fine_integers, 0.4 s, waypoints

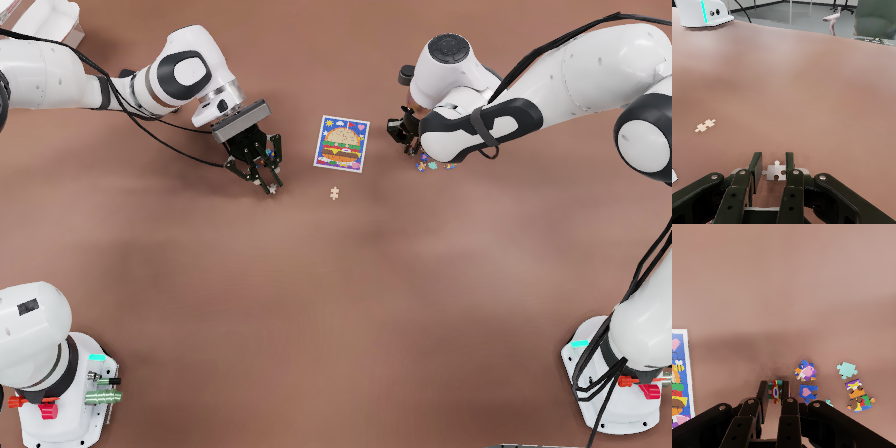R 452 -171 26, 0 6 -100, -15 -99 -6, 17. L 372 134 31, -72 -44 -53, -53 85 2, 23. Camera -187 17 1302, 34 -1 -94, -3 -100 0
45237,-17080,2571,-30694,2270,-3,1727,37227,13403,3101,6015,-20583,3127,2294

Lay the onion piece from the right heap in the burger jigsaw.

45141,-17074,2623,-30673,2153,-19,1660,37330,13380,4987,10511,-18727,406,2287
